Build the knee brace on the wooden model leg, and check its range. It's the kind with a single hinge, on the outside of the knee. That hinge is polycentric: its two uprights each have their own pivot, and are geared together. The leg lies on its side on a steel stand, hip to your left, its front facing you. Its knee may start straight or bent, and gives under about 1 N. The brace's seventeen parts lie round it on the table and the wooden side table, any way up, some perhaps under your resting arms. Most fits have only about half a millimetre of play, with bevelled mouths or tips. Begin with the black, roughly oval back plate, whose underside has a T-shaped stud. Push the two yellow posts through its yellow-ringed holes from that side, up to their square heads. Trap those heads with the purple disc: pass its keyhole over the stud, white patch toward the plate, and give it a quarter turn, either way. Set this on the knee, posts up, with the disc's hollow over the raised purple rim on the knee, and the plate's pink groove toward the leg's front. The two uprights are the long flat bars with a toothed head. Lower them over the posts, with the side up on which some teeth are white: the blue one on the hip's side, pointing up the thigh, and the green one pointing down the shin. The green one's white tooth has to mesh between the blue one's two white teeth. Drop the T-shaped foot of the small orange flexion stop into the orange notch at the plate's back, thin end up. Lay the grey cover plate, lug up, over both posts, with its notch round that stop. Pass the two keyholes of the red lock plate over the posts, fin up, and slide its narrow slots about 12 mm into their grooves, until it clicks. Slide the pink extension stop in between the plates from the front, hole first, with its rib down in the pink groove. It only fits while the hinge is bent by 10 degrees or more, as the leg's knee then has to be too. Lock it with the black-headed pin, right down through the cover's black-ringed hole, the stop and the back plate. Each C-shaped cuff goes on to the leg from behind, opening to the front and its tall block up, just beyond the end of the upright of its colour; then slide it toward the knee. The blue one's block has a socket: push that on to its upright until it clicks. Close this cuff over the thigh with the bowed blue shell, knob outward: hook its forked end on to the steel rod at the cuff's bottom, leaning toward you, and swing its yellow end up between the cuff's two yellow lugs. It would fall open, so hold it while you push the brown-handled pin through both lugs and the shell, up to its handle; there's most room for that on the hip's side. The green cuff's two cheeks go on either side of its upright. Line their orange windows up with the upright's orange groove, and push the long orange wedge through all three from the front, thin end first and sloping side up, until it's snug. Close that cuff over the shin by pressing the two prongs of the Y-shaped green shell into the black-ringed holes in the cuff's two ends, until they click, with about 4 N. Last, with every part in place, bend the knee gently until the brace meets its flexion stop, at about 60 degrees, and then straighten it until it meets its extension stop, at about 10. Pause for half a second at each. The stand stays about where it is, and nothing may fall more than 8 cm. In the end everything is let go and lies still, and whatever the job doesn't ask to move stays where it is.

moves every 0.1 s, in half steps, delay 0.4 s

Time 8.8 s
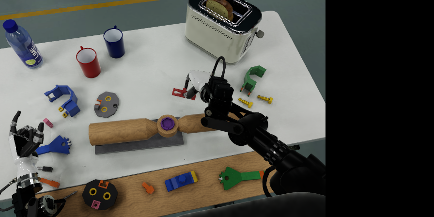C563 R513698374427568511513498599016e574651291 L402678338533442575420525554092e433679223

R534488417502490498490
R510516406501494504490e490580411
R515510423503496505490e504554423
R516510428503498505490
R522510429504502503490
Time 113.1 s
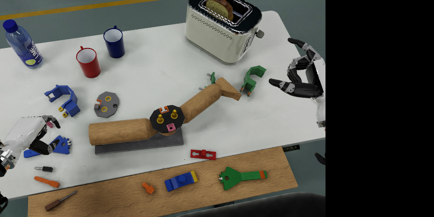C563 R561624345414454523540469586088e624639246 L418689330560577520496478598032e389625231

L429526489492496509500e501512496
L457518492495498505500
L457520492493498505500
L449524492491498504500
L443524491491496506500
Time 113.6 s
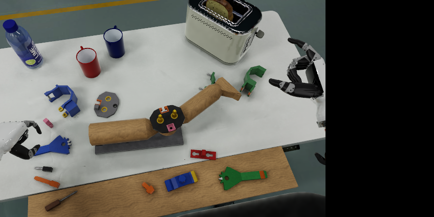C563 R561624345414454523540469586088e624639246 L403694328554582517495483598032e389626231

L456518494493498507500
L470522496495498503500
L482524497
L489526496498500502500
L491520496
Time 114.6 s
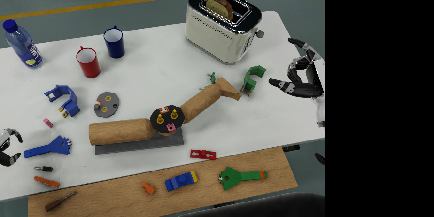C563 R561624345414454523540469586088e624639246 L388705325550586511492492599032e390631235

L496508497
L498504498
hold
hold
hold
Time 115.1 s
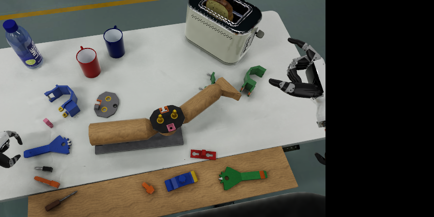C563 R561624345414454523540469586088e624639246 L386708325550586510492493599032e391633236

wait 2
L500508498
L502514500
L504516499
L504514499
L504516499
L506512501
L506512501
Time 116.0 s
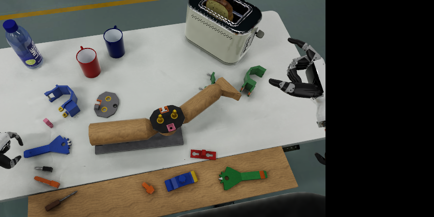C563 R561624345414454523540469586088e624639246 L386710325549586510492493599032e392634237

L504514501
L504516499
L504516499
L504512499
L504510499
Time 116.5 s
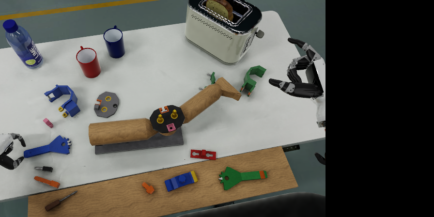C563 R561624345414454523540469586088e624639246 L387713325549586510492493599032e392636238

L502508500
L502508500
L502508500
L502506498500500502464
L502502498500500502464
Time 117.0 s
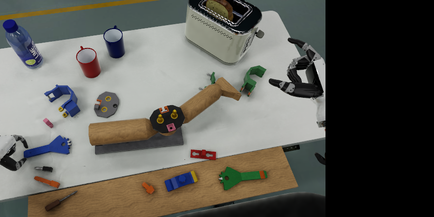C563 R561624345414454523540469586088e624639246 L387715325549586510492493599032e393638239

L500500498500500500480
L498500500500500500480
L498500500500500500480
hold
hold
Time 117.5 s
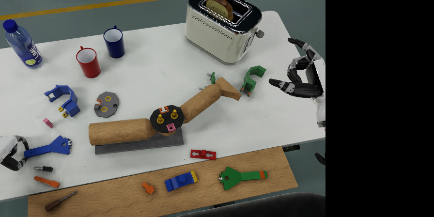C563 R561624345414454523540469586088e624639246 L388716325549587510492493599023e393638239

L504466501498500498490
L506432501499500496490
L524410513498502489490
L554412516495504485490
L569416521497506485490
L572420520496506487490
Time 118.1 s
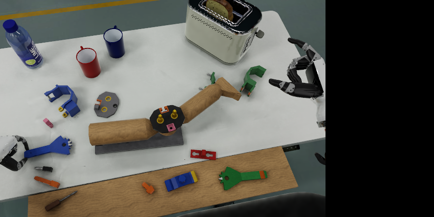C563 R561624345414454523540469586088e624639246 L389710324550586508492495600023e392635237

L576424518494508489490
L578424519496512491490
L579428521497512493490
L583432522497512495490
L578444519498512498490
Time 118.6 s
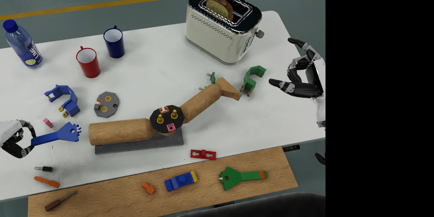C563 R561624345414454523540469586088e624639246 L406691328561579500497503600023e389624235

L570456517502512498490
L563464514502510500490e505506517
L565468512502508502490
L569472513504508503490
L569472513504510503490
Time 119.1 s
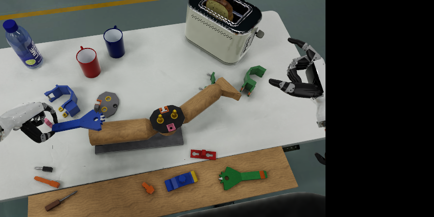C563 R561624345414454523540469586088e624639246 L426677332563577491507506600023e390621239

L571476513507510505490
L572482516509508508490
L573484514509506508490
L571486513511504508490
L567492513511502506490
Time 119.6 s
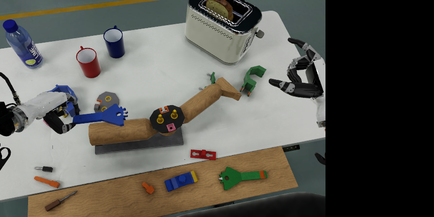C563 R561624345414454523540469586089e624639246 L442671335559580489514504599023e393622245

L557496511509502506490
L546498507507502505490
L528496505506502503490
L518506503
L513514505504500503490
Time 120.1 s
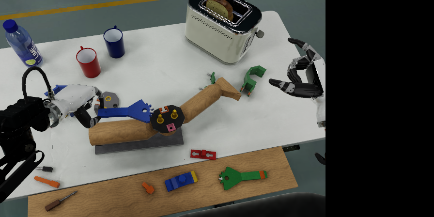C563 R561624345414454523540469586089e624639246 L459669338553584494516497599023e396623252

L514518503
L512514500502500502490
L510512502
L512510502502500500490
L510510502
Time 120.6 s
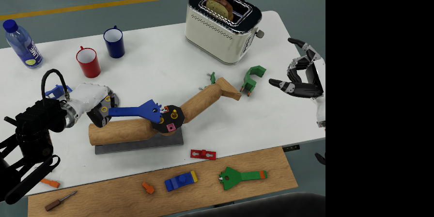C563 R561624345414454523540469586089e624639246 L464670339551586496517494598023e398625255

L510510502502498500490
L506506501
L504502499
hold
hold
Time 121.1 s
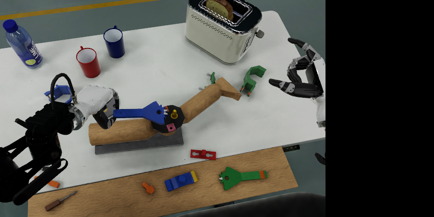C563 R561624345414454523540469586089e624639246 L466674340550587498516493598023e400627256

L501504496500496500490
L500506490500492498490
L502506490498494498490
L499506496
L500508500
L500510500
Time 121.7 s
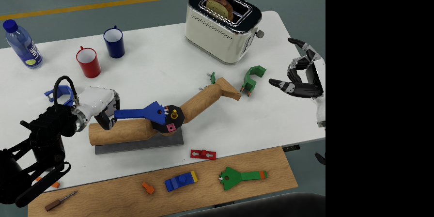C563 R561624345414454523540469586089e624639246 L467675339550586500513492599023e400628256

L500512500
L500514500
L500514500
L500514500
L500512500
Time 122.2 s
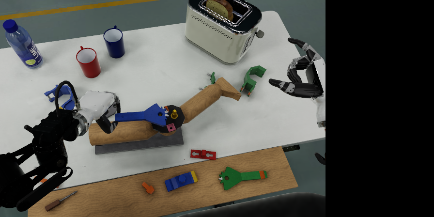C563 R561624345414454523540469586089e624639246 L466677338551586500512493599023e400629256

L500510500e501492504
L500508500e501492504
L500506502
L497508504
L500512502
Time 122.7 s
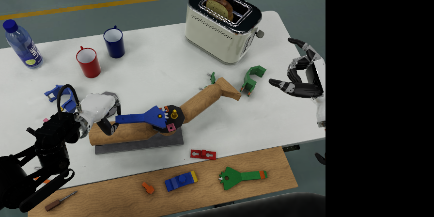C563 R561624345414454523540469586089e624639246 L467680338551586500512493599023e400630256

L500514500
L500516500
L500516500
L500508500
hold
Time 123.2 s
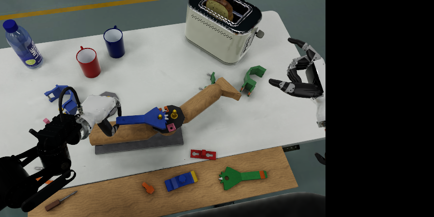C563 R561624345414454523540469586089e624639246 L467683338551586500512493599023e400630256

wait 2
L500500500500498500520
L500500500500498500520
L502500500500500500512
L502500500500500500505
hold
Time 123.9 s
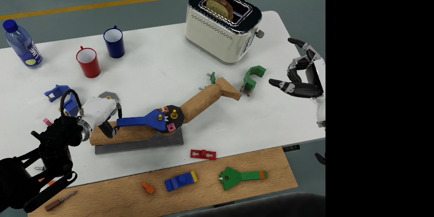C563 R561624345414454523540469586089e624639246 L466684339550586500511493599023e400631256

hold
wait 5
R501520492498500489500 L488472498503500496500
R501538482494498478500 L476444496503498494500
R501534482493498482500 L474448499503498496500
R500544478492496476495 L472456495509494485500
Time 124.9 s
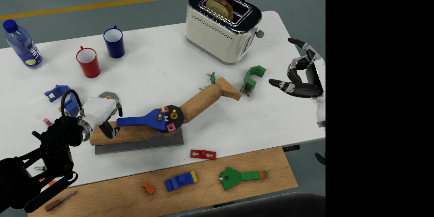C563 R561624345414454523540469586089e625638245 L467685339550586500511493599033e400630256

R501558472492494468495 L463456489515490474500
R502542480494496478500 L469478490507492483500
R502542478492496478493 L470480488507492483500
R500554469491496470493 L466462485515492474500
R500542480492498478500e505480487 L469478490509492485500
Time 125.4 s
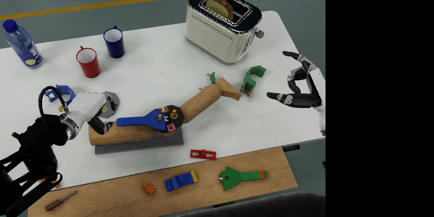C563 R562635340406475523531466589087e627632242 L461671337561579509506485599034e395627249

R502544480492496480492e502482488 L472480489507492485500
R501558472489496473491 L468462486513490474500
R500542478492498480500 L469480490509492483500
R500540478492496478492 L472480489507494483500
R501556472491494470492 L466464485513490474500
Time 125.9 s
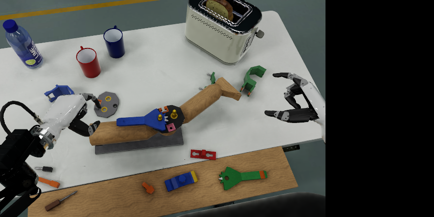C563 R562646335402495521521466592076e629623239 L455664335573566519497476597034e390626238

R502540480494496478500e501486496 L469478490509492485500
R502540480492498480492e501490496 L474482489507494485500
R502558470489496471491 L466462487513490474500
R500540478492496480500 L472478489509492483500
R500538480494496480492 L474480489509494485500
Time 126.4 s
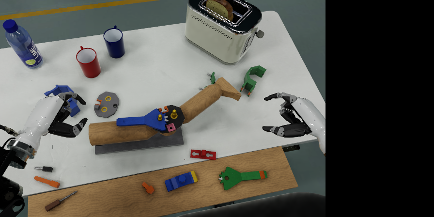C563 R562657329403518517511469594064e630616239 L447656332582549530484468593034e388624229

R501554472491496470492 L466464487513490476500
R499532484495496481500 L473480491509492483500
R497532483494496480493e500508500 L476480489509494483500
R501552474491496470493e500516500 L466464487513490476500
R497534481495496483500 L472478489509492485500e500508478
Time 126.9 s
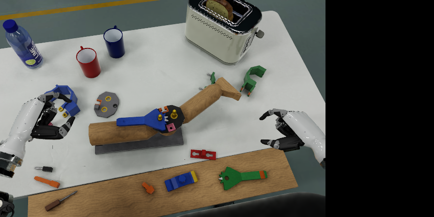C563 R563671322410541512502476597047e630614240 L440646329587526541470462588034e388623223

R497530485495496483500 L476478487509494483500e502512478
R501552476491496472500 L468468486511490474500
R494530487495498483500 L477480492507492483500
R494528489497496483500 L478478490509494485500
R499550475493494472500 L466464485515492476500
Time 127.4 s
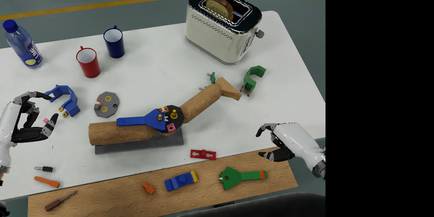C563 R564681317418557506495482598040e630615241 L434639327587509548459460582034e387623219

R494528487497498483500 L476478489509494483500e503520482
R492524490497498485500 L480482490507494485500e506526481
R497540481494496478500 L476478489508492479500
R492532488497496483500 L478482490507494483500
R491526492498498489500e486550489 L491490494505498493500
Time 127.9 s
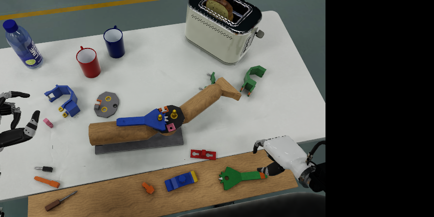C563 R564693311434575499488491599040e629623242 L426630324583486554445461574034e388626215

R493522497499500494500e485548483 Le507526487
R493526493 Le507530485
R495522495498500498500 L496506499
R496516497
R496512499498500498500e487530481
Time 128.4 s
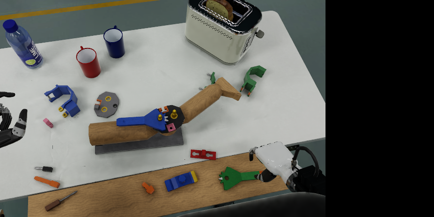C563 R564701308446584495485497599040e627632241 L422626322579474556439463570034e389629213

R498512500e484532477 Le508522489
R494516491498500500500 Le509528485
R497514493 L496504499
R499510496498500498500
R500504500e488518486
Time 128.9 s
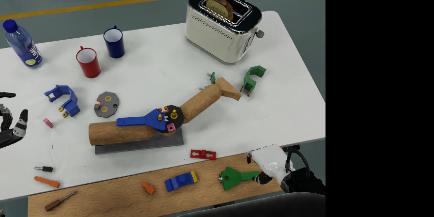C563 R563706307449586494484498599040e624639239 L422626322579474555439463570034e389633211

Re491516484 Le505516493
R495504493 Le505516493
R498502498
hold
hold
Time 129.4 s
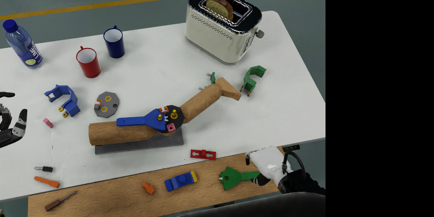C563 R563708307450586493484499599040e622643236 L422626322579474556439463570034e390636210

hold
hold
hold
hold
R498506500
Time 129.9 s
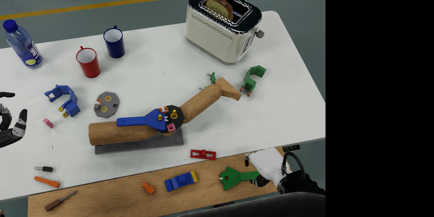C563 R563708306450586493484499599040e622644235 L422626322579474556438464570034e391637210

R498510500
R496512499
R496510499e487520483
R494510499e485522481
R493516493
R496510497
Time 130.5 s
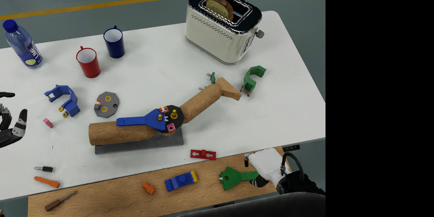C563 R563710306450586493484499599040e621645235 L422626322579474556438464570034e391638210

R496508499
R496510501
R496510501
R494510501
R494512501e491512492
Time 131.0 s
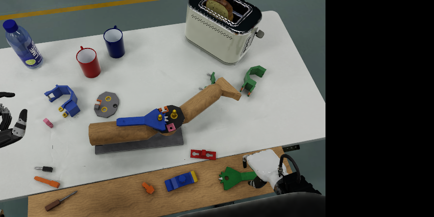C563 R562712306450586493484499599040e619648233 L422626322579474556438464570034e391638210

R496506501e491510492
R498506498
R500506498
R500506500
R498506500
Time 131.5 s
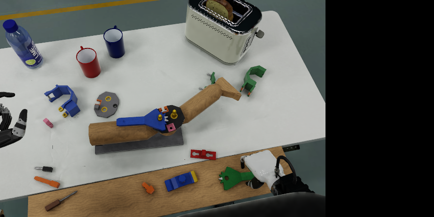C563 R561715306450586493484499599040e618650232 L422626322579474556438464570034e391638210

R498504500500500500462
R498502500500500502462
R498500500500500500482
R500500500500500500482
R500500500500500500482
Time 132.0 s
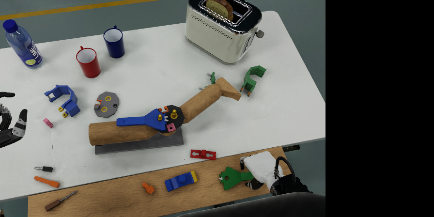C563 R561716306450586493484499599022e617650232 L422626322579474556438464570034e391638210

hold
R499468508500498502490
R495434517500494502490
R469426543502484502490
R446436561502478502490
R435432575505478505490e474532583
R432432579505478505490e469526590
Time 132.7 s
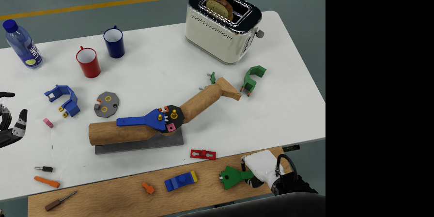C563 R561710307449585491483500599022e617651236 L422626322579474556438464570034e391638210

R429434574505476505490
R430430578505476505490
R431430576504476503490
R431428576506476501490
R429428576506478501490e465446607
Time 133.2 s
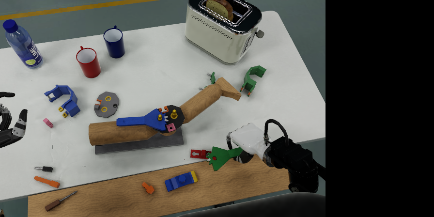C563 R546696322450584479463501593022e613652255 L422626322579474556438464570034e391638210

R431428574506480499490e462432603
R439418584511482498490
R433422577509480498490
R450452552506486499490
R470478527506494501490e485462528
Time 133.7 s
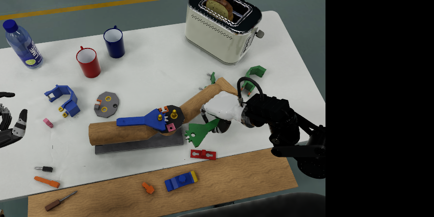C563 R529682339455584469445501584022e604646279 L422626322579474556438464570034e391638210

R486500512e497470514
R496492520
R493496515502498498490
R490502508
R488500510
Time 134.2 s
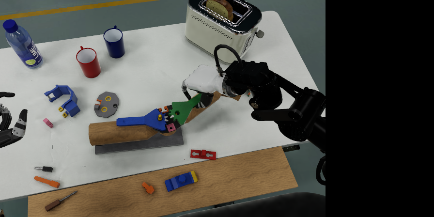C563 R519674350459585468437499577022e595635293 L422626322579474556438464570034e391638210

R493500507e497482507
R495498503e501484504
R502490509
R501496504
hold
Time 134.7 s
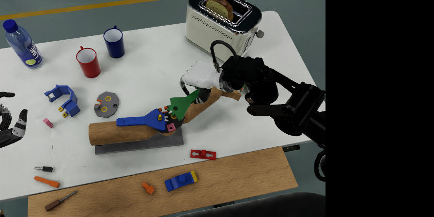C563 R517675351461586467435500576022e594633294 L422626322579474556438464570034e391638210

hold
R502504502
R502508502
R502510500
R500512500
R498514500
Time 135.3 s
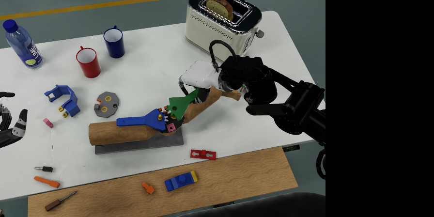C563 R517674353460586468436499577022e594631295 L422626322579474556438464570034e391638210

R496510497
R499510496e504492501
R498512498e504492501
R501504504
R500508500
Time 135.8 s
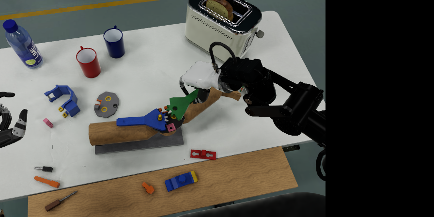C563 R517676353460586469436499577022e594632295 L422626322579474556438464570034e391638210

R500512500
R500512498
R500510498
R498510498
R498512498
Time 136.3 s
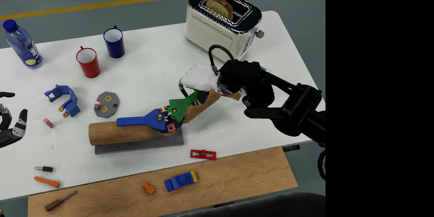C563 R517679353460586469436499577022e594631295 L422626322579474556438464570034e391638210

R498512498
R498514498
R498514498
R500514498
R500512498
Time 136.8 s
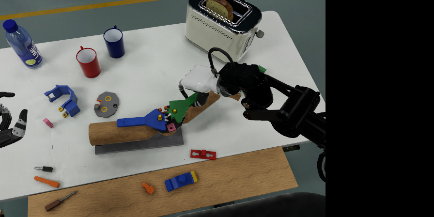C563 R517681353460586469436499577022e594632294 L422626322579474556438464570034e391638210

R500514498
R498512498
R498508498
R498504498
R498504498
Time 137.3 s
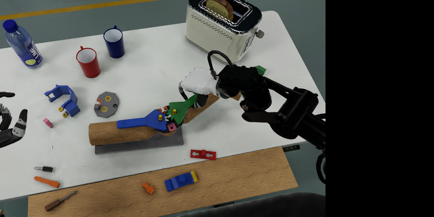C563 R517683353460586469436498577022e594633294 L422626322579474556438464570034e391638210

R498504498
hold
hold
hold
R500500498500500500520
R500500500500500500520
R500500500500500500513
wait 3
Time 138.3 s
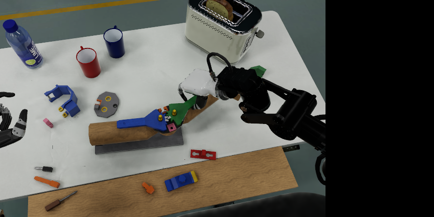C563 R517684353460586468436499577031e594634294 L422626322579474556438464570034e391637209

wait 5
R509472504499500504500 L515516495496506509500
R519444510500502508500 L528532491495512517500
R522448512501504506500 L522530494497510516500
R526462503501508515500 L526536491497510518500e505512495
R529462495501512527500 L537546487496516524500e505512495
R531484498499510518500 L522536492495510515500
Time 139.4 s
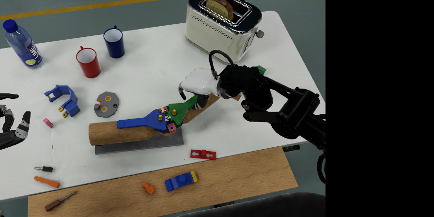C563 R518679353457585468436497577033e596633293 L425629321583480552444461573034e391637209

R533488496499510518500 L524534492495510517500
R530470493499512528500 L537546487496516524500
R529486495499510516500 L526532491497512516500
R530488493499510516500 L526534493497512518496
R530470493501512529500 L537546487495516526500
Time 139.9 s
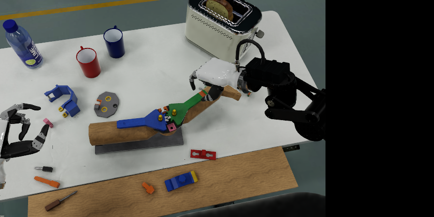C563 R523669353440575473444485581033e605632287 L433639319590497544460456580034e391638209

R529488495499508518500 L526532491495510517500e502508500
R530490491497508518500 L526532493497512518500e504510503
R530470493501512529500 L537544487496516522500
R527488495499510516500 L526530493497512516500
R528492491497510516500 L528530491497512516500
